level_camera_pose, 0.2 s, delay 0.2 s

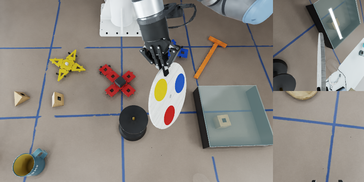R -808 610 334, 0 100 3, -99 0 -17, 40. L 109 470 282, 33 80 -50, 72 -56 -42, 8. Camera 819, 4 91 41, 100 -5 0
R298653334500600503401500483040 L527618320533580450572444458008

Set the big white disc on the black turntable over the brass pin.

L497647319553524419514403480000
